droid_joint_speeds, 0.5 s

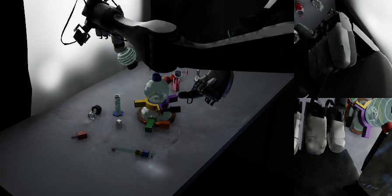R joints -18 -78 33 -28 -54 159, 324 106 200, 90 40 -15, 24 -19 95, 71, tips 41 122 70, 44 25 78, 27 74 5, 40 74 -9, 51 73 -27. L joints -3 -77 108 124 -48 -54, 560 127 250, -47 -51 -72, 68 -73 6, 20, tips 36 -96 68, 35 -49 70, 12 -75 5, 24 -76 -10, 38 -77 -26. Camera -248 942 737, 56 -66 -51, -76 -65 0

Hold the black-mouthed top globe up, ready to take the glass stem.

[0.00, 0.00, 0.00, 0.00, 0.00, 0.00, 0.20, 0.000, 0.000, 0.000, 0.000, 0.000, 0.000, 0.000, 0.000, 0.000, 0.000, 0.000, 0.000, 0.000, 0.000, 0.000, -0.06, -0.09, -0.10, 0.18, -0.29, -0.36, 1.00, 0.000, 0.000, 0.000, 0.000, 0.000, 0.000, 0.000, 0.000, 0.000, 0.000, 0.000, 0.000, 0.000, 0.000, 0.000]
